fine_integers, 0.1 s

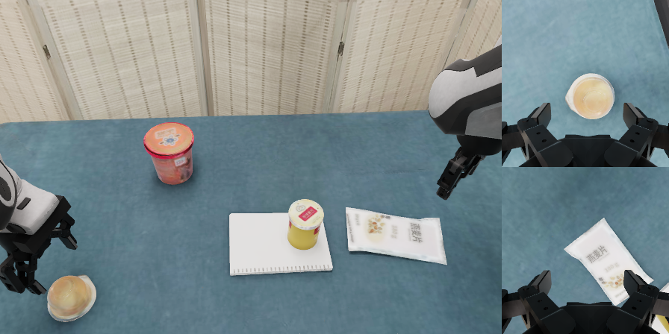R 435 -362 173, 0 0 -100, -69 72 -1, 85. L 268 371 108, -5 -17 -98, -96 28 0, 85. Camera -88 13 767, 68 2 -73, 3 -100 0
43534,-36246,17309,-11707,29136,-83,8494,26756,37105,10787,18009,-23910,1577,8495

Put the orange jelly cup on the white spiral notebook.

43552,-36245,17301,-11713,29124,-103,8500,26253,38187,8941,17603,-23998,1656,8494
